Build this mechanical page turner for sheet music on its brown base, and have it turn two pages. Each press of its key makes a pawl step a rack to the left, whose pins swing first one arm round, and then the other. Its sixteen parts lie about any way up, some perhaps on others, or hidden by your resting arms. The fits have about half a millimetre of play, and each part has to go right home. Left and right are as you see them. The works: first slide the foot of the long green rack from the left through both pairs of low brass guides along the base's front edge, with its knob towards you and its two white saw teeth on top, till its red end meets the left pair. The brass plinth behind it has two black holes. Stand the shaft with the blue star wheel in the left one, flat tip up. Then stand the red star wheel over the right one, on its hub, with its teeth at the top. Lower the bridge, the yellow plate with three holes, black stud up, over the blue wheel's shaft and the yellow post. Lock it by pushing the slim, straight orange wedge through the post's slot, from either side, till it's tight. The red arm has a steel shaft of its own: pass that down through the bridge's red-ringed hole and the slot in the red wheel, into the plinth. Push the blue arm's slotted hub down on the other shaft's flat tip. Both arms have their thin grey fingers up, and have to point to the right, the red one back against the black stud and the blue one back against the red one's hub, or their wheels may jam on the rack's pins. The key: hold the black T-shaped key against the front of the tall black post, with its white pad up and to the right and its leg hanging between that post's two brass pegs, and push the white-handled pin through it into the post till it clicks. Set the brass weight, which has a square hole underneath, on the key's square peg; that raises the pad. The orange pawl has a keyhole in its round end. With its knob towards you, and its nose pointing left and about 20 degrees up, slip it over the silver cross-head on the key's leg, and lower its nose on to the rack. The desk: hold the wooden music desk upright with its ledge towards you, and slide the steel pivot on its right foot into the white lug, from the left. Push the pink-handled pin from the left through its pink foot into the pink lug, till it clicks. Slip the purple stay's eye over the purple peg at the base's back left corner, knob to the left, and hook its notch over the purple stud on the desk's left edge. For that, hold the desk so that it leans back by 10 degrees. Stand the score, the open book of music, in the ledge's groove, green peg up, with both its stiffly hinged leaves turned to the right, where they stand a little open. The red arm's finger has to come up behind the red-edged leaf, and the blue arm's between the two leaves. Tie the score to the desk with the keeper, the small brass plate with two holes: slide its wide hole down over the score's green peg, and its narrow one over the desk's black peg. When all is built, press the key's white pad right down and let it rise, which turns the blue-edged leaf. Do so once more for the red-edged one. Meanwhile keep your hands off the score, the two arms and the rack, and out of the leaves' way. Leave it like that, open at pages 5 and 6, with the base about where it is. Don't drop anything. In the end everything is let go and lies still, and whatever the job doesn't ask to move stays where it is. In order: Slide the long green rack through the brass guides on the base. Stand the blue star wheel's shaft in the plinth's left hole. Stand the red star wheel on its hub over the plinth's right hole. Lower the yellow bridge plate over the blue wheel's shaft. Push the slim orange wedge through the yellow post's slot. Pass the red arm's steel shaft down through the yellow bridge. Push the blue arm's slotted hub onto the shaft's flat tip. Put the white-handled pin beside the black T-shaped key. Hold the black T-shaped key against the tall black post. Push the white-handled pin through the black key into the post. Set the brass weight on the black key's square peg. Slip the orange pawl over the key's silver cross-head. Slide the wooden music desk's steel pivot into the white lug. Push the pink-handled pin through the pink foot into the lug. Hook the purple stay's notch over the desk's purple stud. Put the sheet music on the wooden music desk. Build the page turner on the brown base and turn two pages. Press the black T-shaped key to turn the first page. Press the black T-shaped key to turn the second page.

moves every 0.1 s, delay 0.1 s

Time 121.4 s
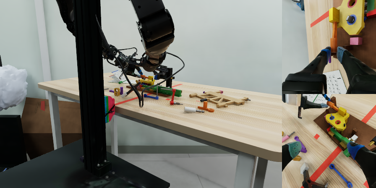C515 R504538471481554582597522508094e510491377 L504545511580560508451572452013e430480477

L507499490
L507499490
L508500490e501506495
L508500489498501499490e501506494
